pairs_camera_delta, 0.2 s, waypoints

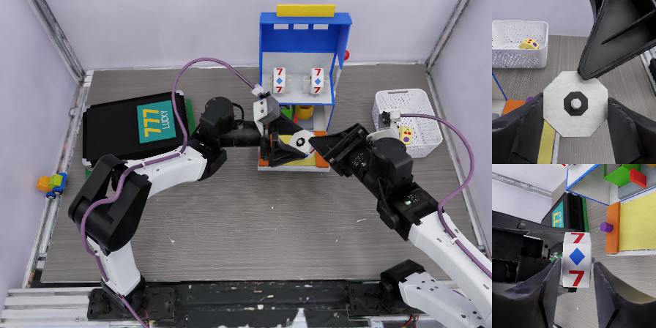R 162 -45 855, -43 -62 66, 57 39 73, 32. L 121 -50 867, 100 -3 -1, 2 84 -55, 60. Camera 970, -2 -49 -87

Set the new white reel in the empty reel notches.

R: position x=+0 y=+0 z=+0 grip=-32 | L: grip=-10
